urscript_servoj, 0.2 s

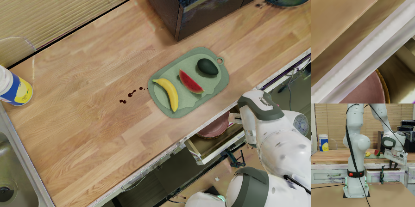R joints -62 -2 3 -158 54 155 -22, 217 -325 -62, 36 6 -93, -61 -74 -28, 26. Camera 244 83 991, 21 -15 -97, -57 -82 0
servoj([-1.0865, -0.0404, 0.0496, -2.7615, 0.9461, 2.7047, -0.3809])
rq_move(181)

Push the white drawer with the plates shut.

servoj([-1.1805, -0.2542, -0.0067, -2.8322, 0.7182, 2.5431, -0.2466])
rq_move(180)
